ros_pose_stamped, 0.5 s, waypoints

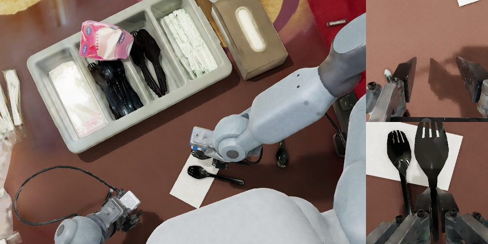R 246 -127 71, 2 4 -100, 84 -54 -1, 8. L 202 134 65, 18 -37 -91, -91 -42 0, 48. Camera 96 30 1449, 19 -7 -98, -34 -94 0
right_pose: {position: {x: 0.2459, y: -0.1269, z: 0.0709}, orientation: {x: -0.877, y: -0.481, z: -0.017, w: 0.014}}
right_gripper: {position: 0.0080}
left_pose: {position: {x: 0.2017, y: 0.1341, z: 0.0652}, orientation: {x: 0.823, y: -0.527, z: 0.178, w: 0.112}}
left_gripper: {position: 0.0478}

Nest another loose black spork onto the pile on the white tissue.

right_pose: {position: {x: 0.2479, y: -0.1277, z: 0.0561}, orientation: {x: -0.878, y: -0.479, z: -0.020, w: 0.009}}
right_gripper: {position: 0.0000}
left_pose: {position: {x: 0.2024, y: 0.2404, z: 0.0634}, orientation: {x: 0.909, y: -0.353, z: 0.204, w: 0.079}}
left_gripper: {position: 0.0503}
